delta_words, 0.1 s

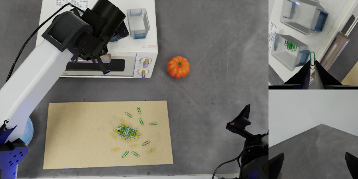R 398 660 228, 37 7 92, 88 30 -38, 88. L -72 585 396, -6 83 56, 44 53 -73, 6. Camera 857, 7 91 41, 100 -7 0

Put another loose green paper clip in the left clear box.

R right 0 tipaway 0 L left 27 up 21 away 55 tipaway 4 cw 13 tipleft 5 close 6
